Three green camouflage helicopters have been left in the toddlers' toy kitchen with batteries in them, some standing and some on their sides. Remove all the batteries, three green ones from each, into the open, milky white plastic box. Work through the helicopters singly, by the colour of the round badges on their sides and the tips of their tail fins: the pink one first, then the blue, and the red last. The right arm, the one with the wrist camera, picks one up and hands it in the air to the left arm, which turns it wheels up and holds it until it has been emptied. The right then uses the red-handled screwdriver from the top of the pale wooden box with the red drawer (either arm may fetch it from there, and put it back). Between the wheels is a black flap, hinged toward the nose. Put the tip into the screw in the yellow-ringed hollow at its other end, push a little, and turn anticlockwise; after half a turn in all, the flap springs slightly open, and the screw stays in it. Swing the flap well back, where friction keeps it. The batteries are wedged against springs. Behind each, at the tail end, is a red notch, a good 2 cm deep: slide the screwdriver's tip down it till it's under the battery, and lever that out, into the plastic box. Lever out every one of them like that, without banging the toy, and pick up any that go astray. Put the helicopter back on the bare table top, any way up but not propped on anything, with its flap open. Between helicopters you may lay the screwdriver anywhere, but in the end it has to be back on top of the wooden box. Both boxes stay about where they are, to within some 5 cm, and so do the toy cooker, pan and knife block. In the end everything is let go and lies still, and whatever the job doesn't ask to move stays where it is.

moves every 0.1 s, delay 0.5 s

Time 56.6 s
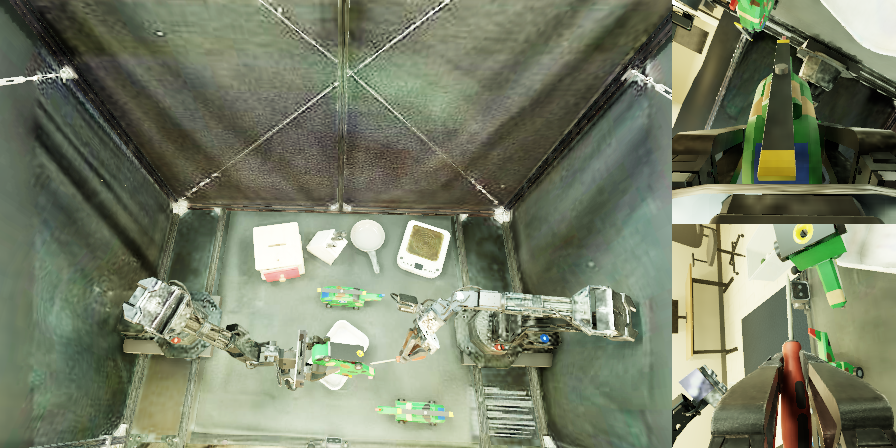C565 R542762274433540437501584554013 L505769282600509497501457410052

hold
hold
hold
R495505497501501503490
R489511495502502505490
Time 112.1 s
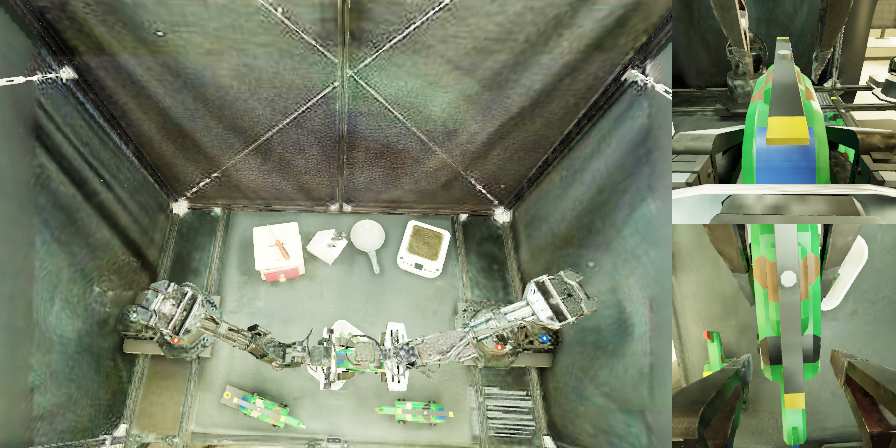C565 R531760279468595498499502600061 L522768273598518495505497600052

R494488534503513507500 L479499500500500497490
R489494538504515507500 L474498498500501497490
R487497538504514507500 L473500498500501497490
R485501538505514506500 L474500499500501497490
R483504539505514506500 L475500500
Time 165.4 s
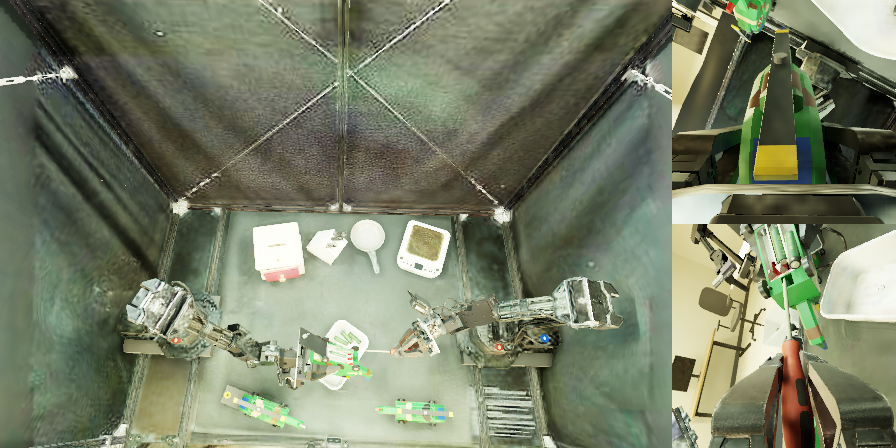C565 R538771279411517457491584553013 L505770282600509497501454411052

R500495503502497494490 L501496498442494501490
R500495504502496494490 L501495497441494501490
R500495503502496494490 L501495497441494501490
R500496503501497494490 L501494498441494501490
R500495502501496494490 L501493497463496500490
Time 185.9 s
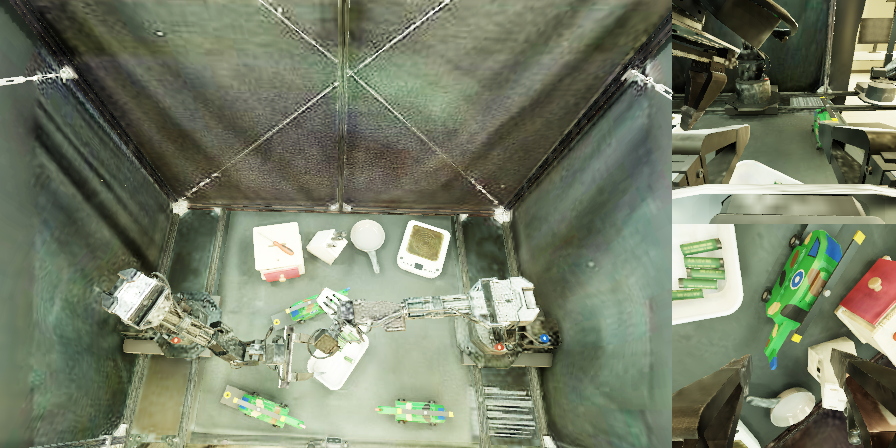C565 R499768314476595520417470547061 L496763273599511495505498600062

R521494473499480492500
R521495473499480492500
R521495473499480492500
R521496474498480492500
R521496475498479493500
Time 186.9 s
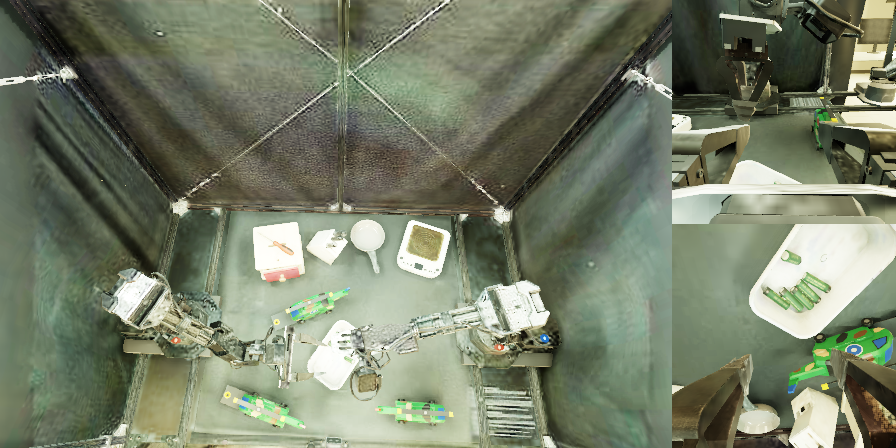C565 R513769293497599511401498490061 L496763273599511495506498600062

R522500475496479492500
R522501476496479492500
R522502476495479492500
R521504476495480492500
R521504476495480492500
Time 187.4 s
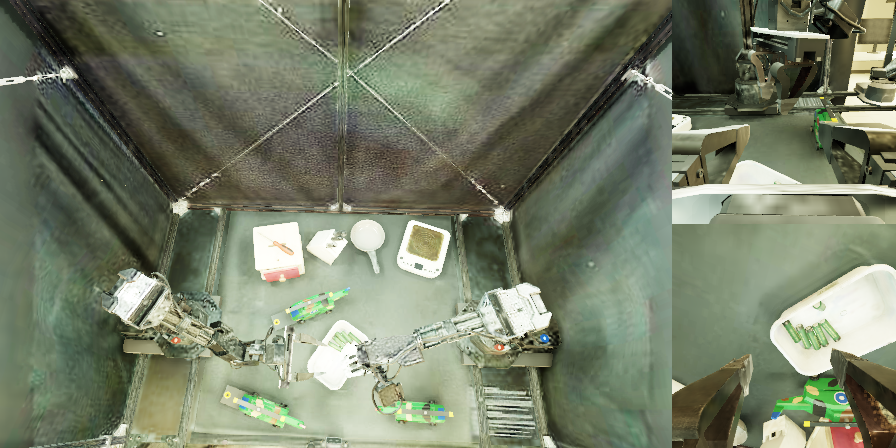C565 R521771281509599507411511455061 L496763273599511495506498600062

R521505476495479492500
R522505476494479492500
R522505477494480492500
R522506477494480492500
R522506477493479492500
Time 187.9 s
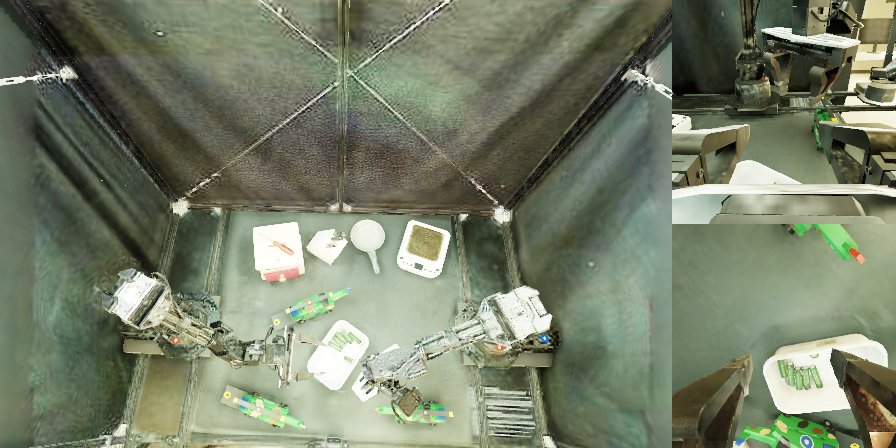C565 R528773270519598504432516428061 L496763273599511495506498600062

R522505477493480492500
R520506479493481492500
R518504482494484493500
R515502484495487495500
R511500490497492497500
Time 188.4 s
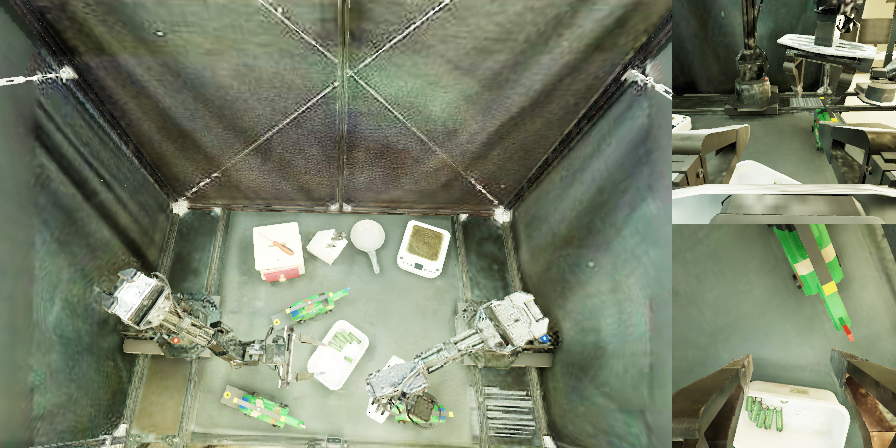C565 R536777259529596503461515409061 L496763273599511495506498600062

R509500491497494498500
R508499492497494498500
R509499492497493498500
R509500492498493498500
R509500492498494498500
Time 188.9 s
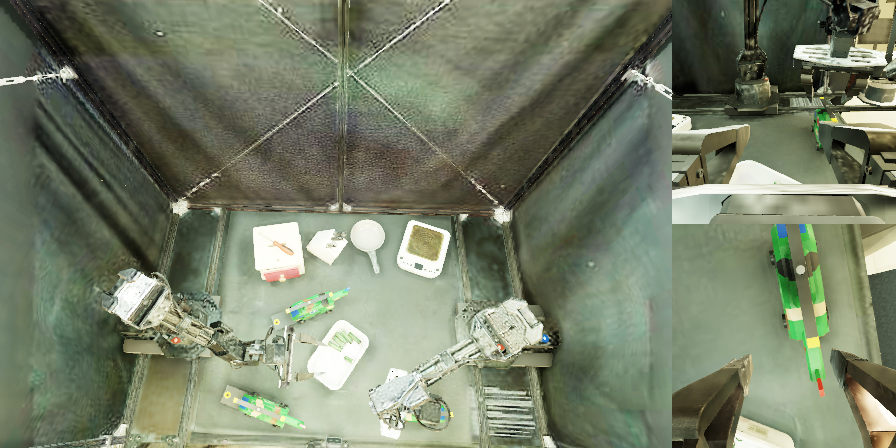C565 R543780251539592503486509401061 L496763273599511495506498600062

R509500492497494498500
R507498493498495499500
R505497496499497500500
R505496497
R504496498
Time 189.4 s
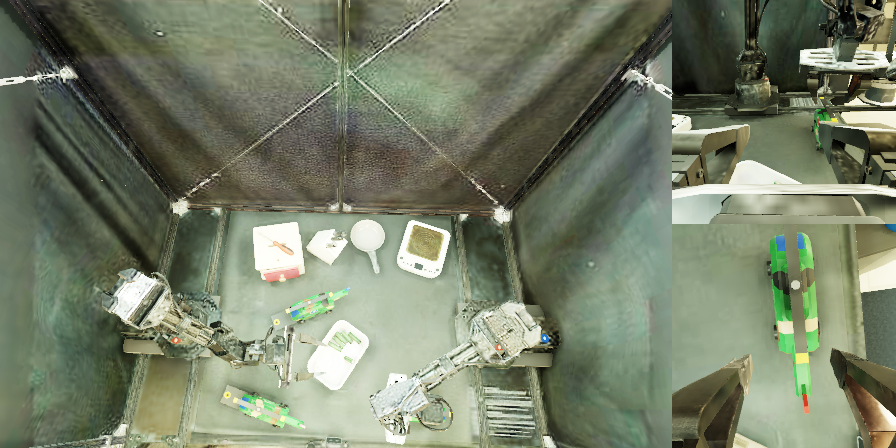C565 R545782248542591503495505400061 L496763273599511495506498600062

R503496498
R504496498
R503496499
R502496499
R501497500
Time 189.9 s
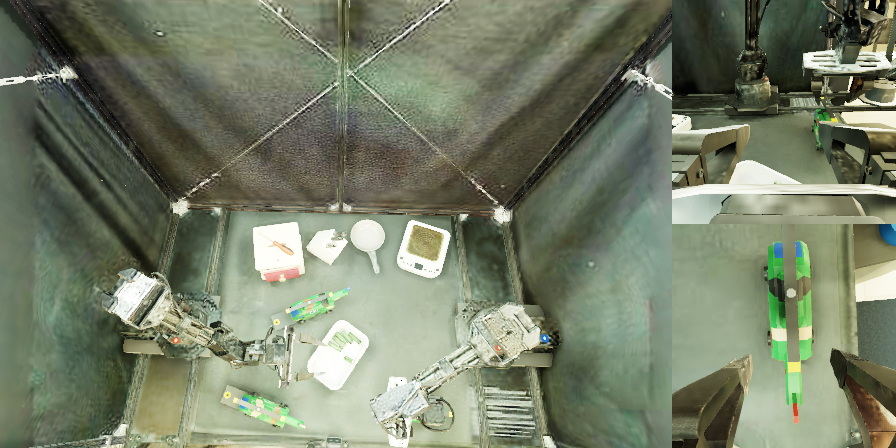C565 R547782246543590503500503400061 L496763273599511495506498600062

R501498500
hold
hold
hold
hold
R500513500
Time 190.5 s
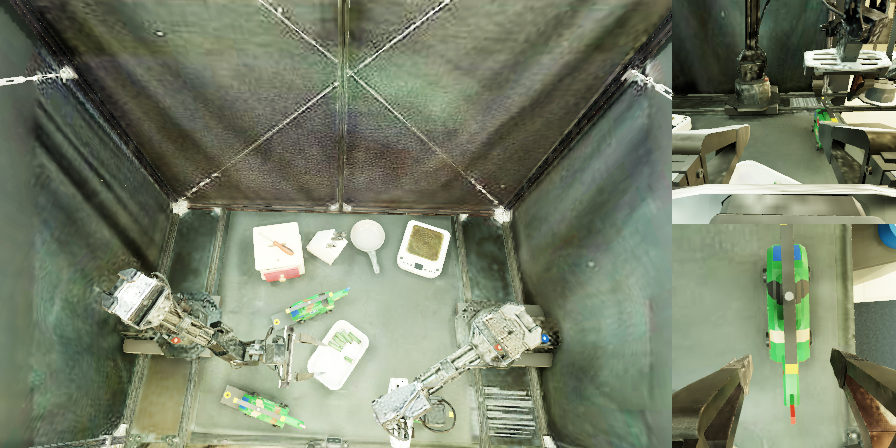C565 R547781246543590503501503400061 L496763273599511495506498600062

R501526499
R502535499
R502537499
R501533500
R501528500
R500520499
R501517500
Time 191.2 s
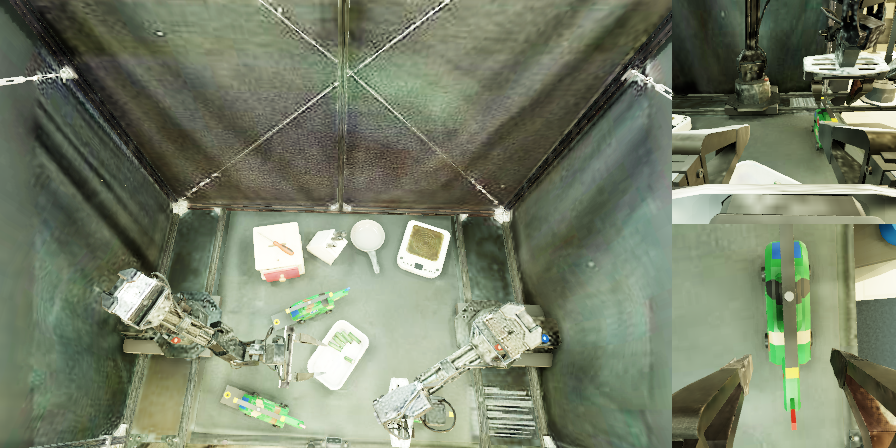C565 R548785246542591502500502400061 L496763273599511495506498600062

R501516500
R501515500
R501514500
R500514501
R501514501
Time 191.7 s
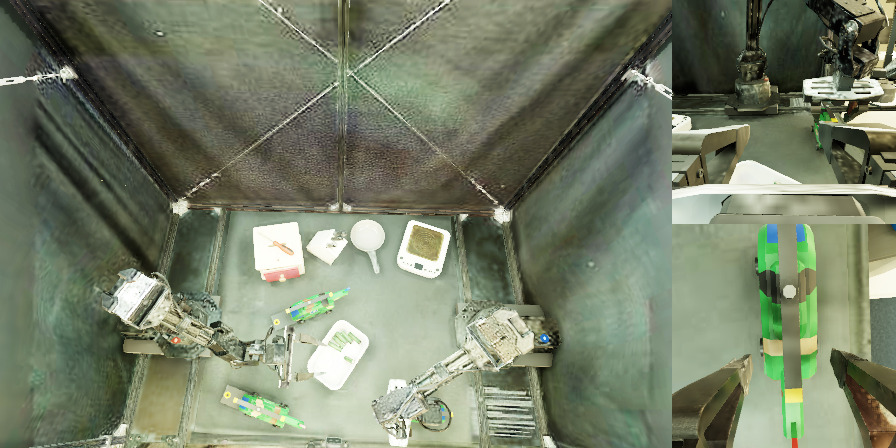C565 R548796245542591502500502400061 L496763273599511495506498600062

R501514501
R501511500
R501508501
R501506501
R501505501
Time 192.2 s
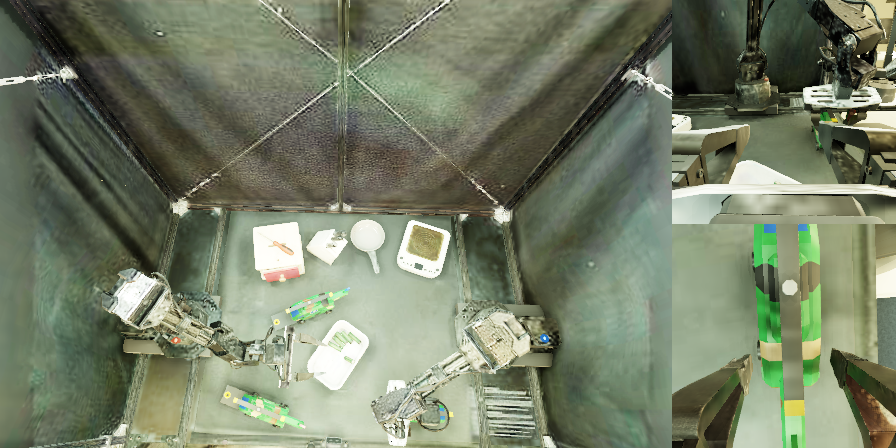C565 R548800245542591502500502400061 L496763273599511495506498600062

R501505500
R501505500
R501504500
R500502501
R500501500
hold
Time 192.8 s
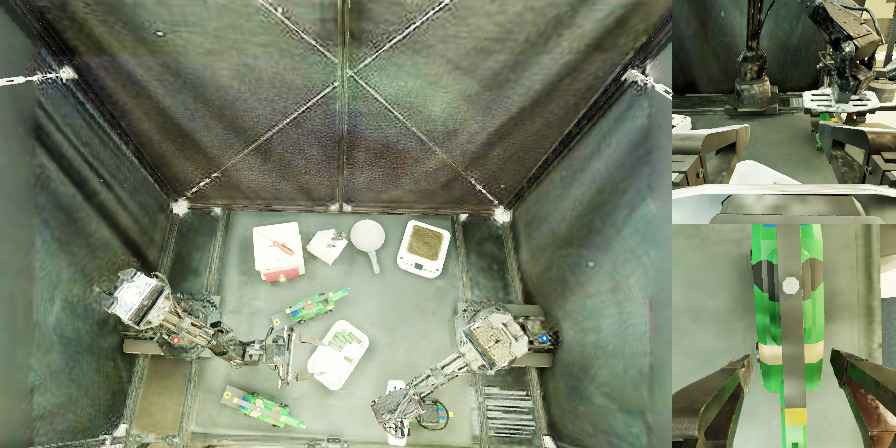C565 R548802245542591502500502400061 L496763273599511495506498600062

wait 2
R500500500500501499460
R500500500500501500460
R500500500500501500460
R500500501500500500460
R500500501500500500460
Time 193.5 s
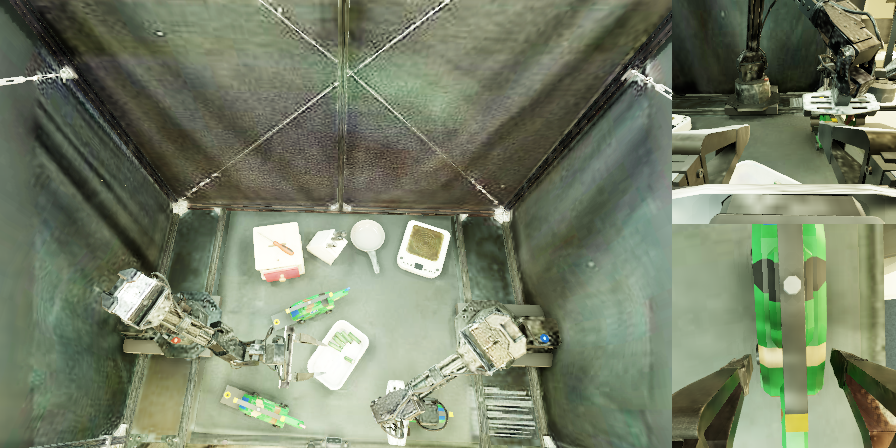C565 R548803245543590503501503400061 L496763273599511495506498600062

R499499500500500500460
R500486500
R500472501
R497459501500504501490
R494451500499508502490
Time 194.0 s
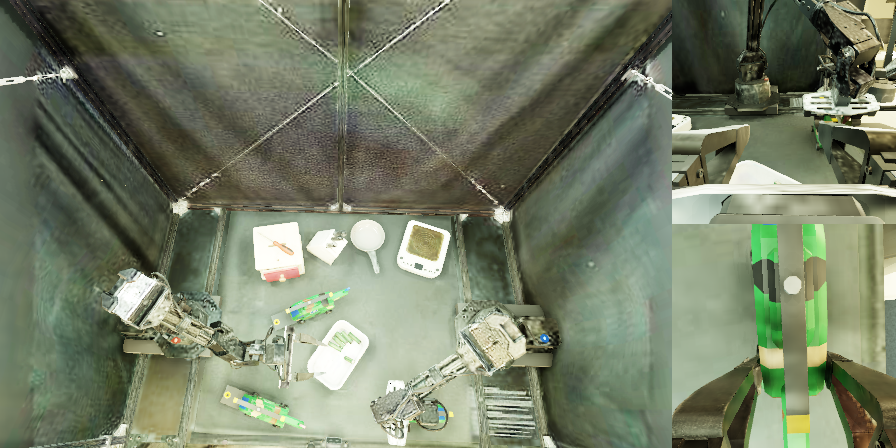C565 R549803245543590503500503400043 L496763273599511495506498600062

R493460503499515502490
R492471505499520502490
R490479507499523502490
R492484507500523502490
R494488507500523501490
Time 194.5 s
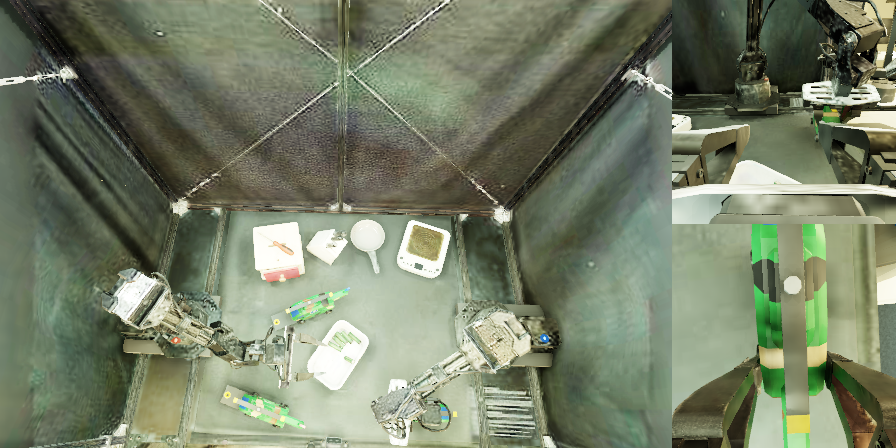C565 R550796246545589503499504400044 L496763273599511495506498600062

R494489507500523501490
R493489508499524501490
R493489508499524502490
R494488508499524502490
R494489507500523501490
